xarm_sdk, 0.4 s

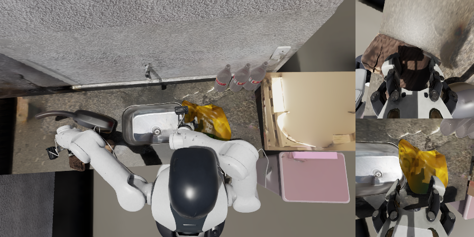R 363 -1 168, 54 -15 -83, 5 -98 21, 74. L 207 734 62, -21 39 -89, 88 47 0, 70. Camera 154 -5 1357, 18 6 -98, 2 -100 -6
right.set_servo_cartesian([362.5, -0.7, 168.4, 166.1, -31.4, 10.0])
right.set_gripper_position(524)
left.set_servo_cartesian([206.8, 733.9, 62.2, -179.8, -26.7, 117.9])
left.set_gripper_position(497)

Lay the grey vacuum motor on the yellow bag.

right.set_servo_cartesian([362.1, -41.4, 196.5, 167.3, -32.0, 10.7])
right.set_gripper_position(532)
left.set_servo_cartesian([211.7, 735.4, 90.4, -180.3, -27.1, 117.5])
left.set_gripper_position(496)
